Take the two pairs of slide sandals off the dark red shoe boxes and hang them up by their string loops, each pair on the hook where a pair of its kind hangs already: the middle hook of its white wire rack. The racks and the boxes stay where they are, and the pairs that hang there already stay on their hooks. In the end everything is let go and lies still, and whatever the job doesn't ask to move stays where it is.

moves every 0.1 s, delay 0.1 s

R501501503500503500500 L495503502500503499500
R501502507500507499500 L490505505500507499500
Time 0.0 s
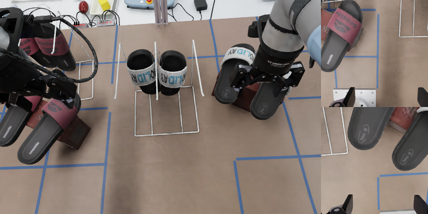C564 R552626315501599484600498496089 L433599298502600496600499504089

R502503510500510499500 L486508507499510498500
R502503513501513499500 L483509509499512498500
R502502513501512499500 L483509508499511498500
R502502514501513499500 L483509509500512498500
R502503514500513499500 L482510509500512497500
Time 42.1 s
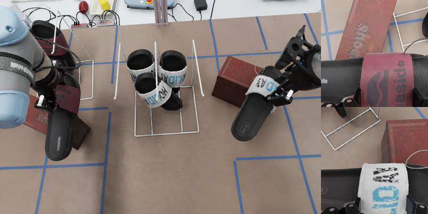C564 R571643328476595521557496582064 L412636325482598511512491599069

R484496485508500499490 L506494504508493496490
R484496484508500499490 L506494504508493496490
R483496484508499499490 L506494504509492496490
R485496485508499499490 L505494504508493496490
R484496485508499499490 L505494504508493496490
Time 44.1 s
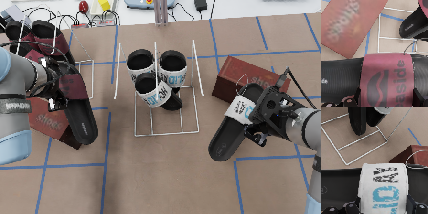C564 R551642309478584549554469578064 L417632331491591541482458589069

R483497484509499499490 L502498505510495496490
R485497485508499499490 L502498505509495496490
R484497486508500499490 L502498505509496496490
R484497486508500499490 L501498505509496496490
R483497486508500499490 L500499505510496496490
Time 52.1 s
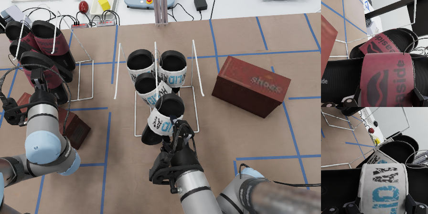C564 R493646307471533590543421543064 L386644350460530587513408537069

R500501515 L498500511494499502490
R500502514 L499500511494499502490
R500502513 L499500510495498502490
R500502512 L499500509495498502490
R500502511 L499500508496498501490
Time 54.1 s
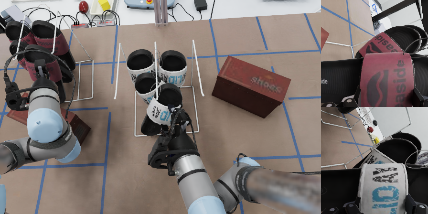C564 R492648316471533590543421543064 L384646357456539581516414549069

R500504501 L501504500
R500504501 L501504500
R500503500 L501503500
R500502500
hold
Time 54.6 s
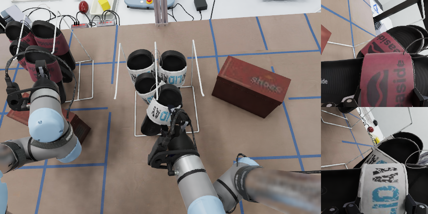C564 R491649317471533590543421543064 L384647357456539581515415550069

hold
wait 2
R500500500501500501526 L500499500499500500520
R500500500501500501526 L500499500499500500520
R501500499501500501526 L500499500499500500520
R501500499500500500526 L501498499500500500520
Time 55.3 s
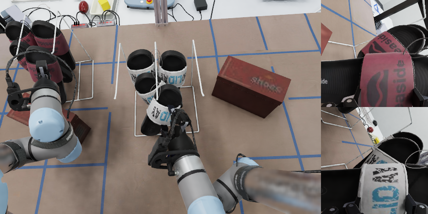C564 R491649317471533590543421543065 L384647357456540580515415550069

R502498493500500500523 L503496494500500500520
R504496488500500500505 L506495489500500500507
R505494484 L508494485
R505492482 L509493483
R507485477 L511487479
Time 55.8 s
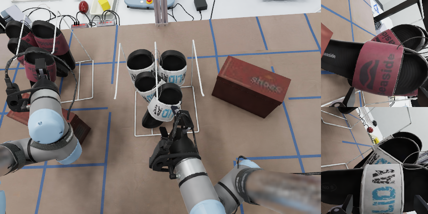C564 R492649314471532590543421543089 L386646356456540580515415550089

R508479472 L513481475
R509476469 L515478472
R509474468 L515476471
R509476471 L514478473
R508478475 L512480476
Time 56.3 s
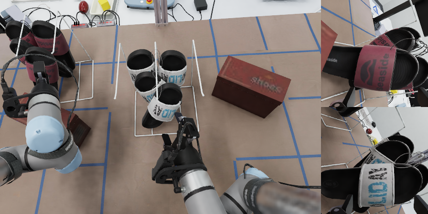C564 R495643306471532590544421543089 L390640348456540580515415550089

R506484482 L509486483
R504490488 L506491489
R502494493 L503496494
R501497496 L501499497
R500498498 L501500498
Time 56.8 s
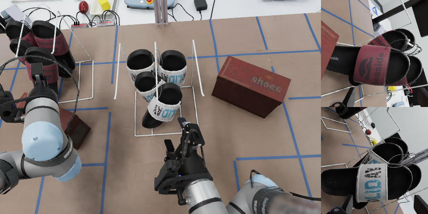C564 R497639301471532590544421542089 L392636344456540580515415550089

hold
hold
hold
hold
hold
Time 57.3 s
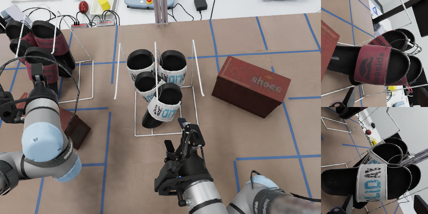C564 R497639301471532590544421543089 L392636343456540580515415551089

hold
hold
hold
hold
hold
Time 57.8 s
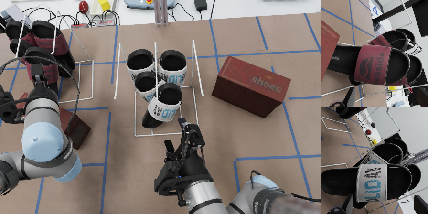C564 R497639301471532590543421543089 L392636343456540580515415551089

hold
hold
hold
hold
hold
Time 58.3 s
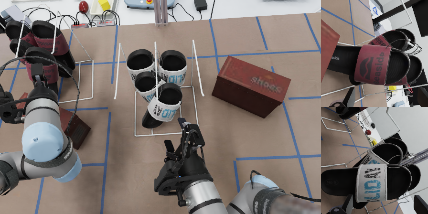C564 R497638301471532590544421543089 L392636343456540580515415551089

hold
hold
hold
hold
hold
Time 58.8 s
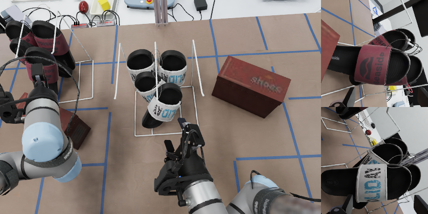C564 R497638301471532590544421543089 L392636343456540580515415551089

done
